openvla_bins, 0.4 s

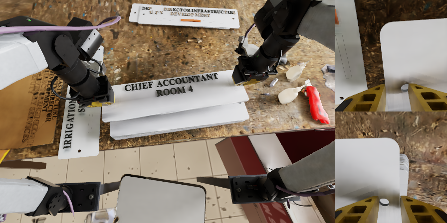R 244 -97 530, -15 42 90, 98 -7 20, 22. L -194 -28 490, 10 40 91, 98 -19 -3, 23. Camera 554, 2 -36 -93

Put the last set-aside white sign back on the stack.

132 147 123 129 128 127 60 132 147 122 129 127 128 60
